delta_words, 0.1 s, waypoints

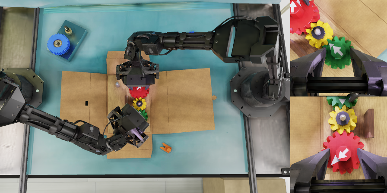R -21 774 178, 3 87 -50, -100 2 -2, 47. L -22 771 58, 45 76 46, 71 1 -70, 41. Camera 823, 0 98 18, 100 0 0

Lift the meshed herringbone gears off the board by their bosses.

R up 1 tipaway 0 close 44 L right 1 up 1 tipaway 0 close 41
